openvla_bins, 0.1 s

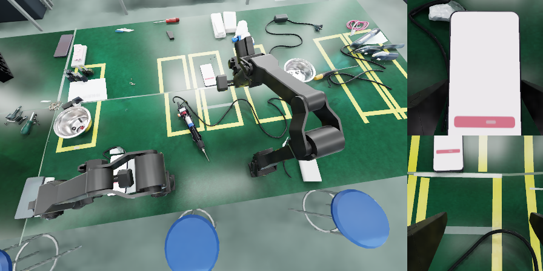R 140 -234 642, -7 -16 98, 99 -16 5, 86. L -347 154 562, -4 -8 100, 99 -12 3, 68. Camera 659, -1 -34 -94

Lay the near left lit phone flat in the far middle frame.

128 128 128 128 128 128 255 127 119 130 128 128 128 79
